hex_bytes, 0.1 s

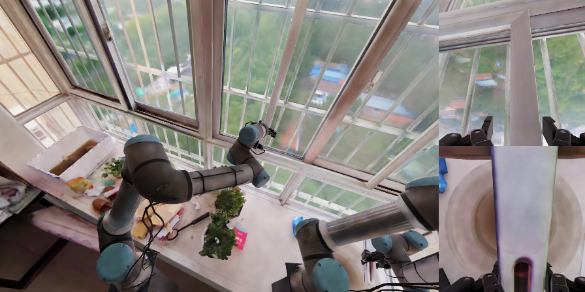R 826 1118 191, -11 99 -13, 92 5 -39, 51. L 283 667 748, 49 50 71, -82 0 57, 64. Camera 1431, 2 74 67, 100 -3 0

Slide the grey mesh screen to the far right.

7F27F583C8037DA802E127FA7B4810800800800474
